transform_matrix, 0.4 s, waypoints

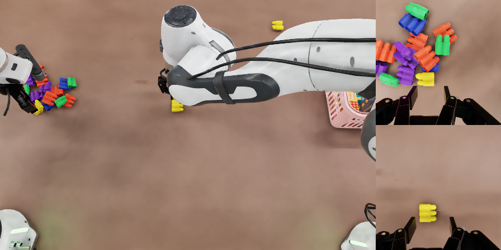R 436 32 68, -1 1 -100, 5 -100 -1, 62. L 393 518 63, -4 2 -100, -77 -64 2, 51. Camera -2 0 892, 38 1 -93, 3 -100 0
right matrix: 0.999 0.046 -0.013 0.436 0.046 -0.999 0.014 0.032 -0.012 -0.015 -1.000 0.068; gripper: 0.062
left matrix: 0.634 -0.772 -0.042 0.393 -0.772 -0.635 0.020 0.518 -0.042 0.020 -0.999 0.063; gripper: 0.051

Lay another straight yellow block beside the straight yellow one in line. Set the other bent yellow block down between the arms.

right matrix: 1.000 0.030 -0.008 0.428 0.030 -1.000 0.000 0.044 -0.008 0.000 -1.000 0.062
left matrix: 0.625 -0.781 0.000 0.398 -0.781 -0.625 -0.002 0.532 0.002 0.001 -1.000 0.063; gripper: 0.052
